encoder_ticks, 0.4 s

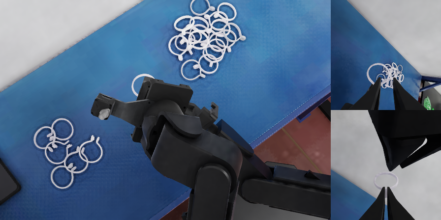R joints 1 0 41 -81 31 -36 -10, 508 21 155, 92 26 29, 8 -85 51, 3. L joints 13 3 -38 115 20 75 -56, 524 33 203, 73 -21 -65, 37 -68 63, 19. Torso joints 40. Base. Camera 328 142 885, 21 -15 -97, -59 -80 0
2064,2051,2512,1132,2405,1641,1930,3,2200,2083,1616,3360,2276,2897,1407,19,40,0,0,2048

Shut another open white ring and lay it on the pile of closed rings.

2062,2051,2516,1134,2403,1640,1927,0,2200,2084,1619,3362,2272,2897,1407,19,40,0,0,2048
